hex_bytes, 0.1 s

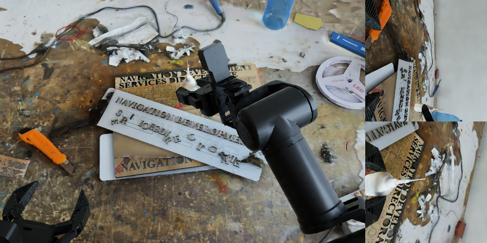R 17 755 551, -40 63 67, 86 1 50, 41. L -250 714 279, 18 27 95, 98 1 -18, 95. Camera 824, 0 86 51, 100 0 0

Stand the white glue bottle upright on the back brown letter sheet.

800800800800800800B8B800800800800800800000
